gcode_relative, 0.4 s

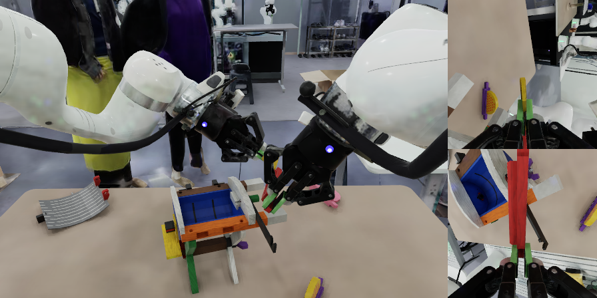R 375 -90 241, 11 51 -85, -21 -83 -52, 11. L 531 -98 245, -21 -83 -52, -13 -51 85, 4. Camera -90 -28 567, 90 3 -44, 3 -100 -2

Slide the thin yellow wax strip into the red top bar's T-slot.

T1 G91 G1 X0.0 Y0.0 Z0.0 A0.0 B0.0 C0.0 S0.0
T2 G91 G1 X-3.4 Y0.5 Z0.3 A0.1 B0.0 C-0.2 S0.1
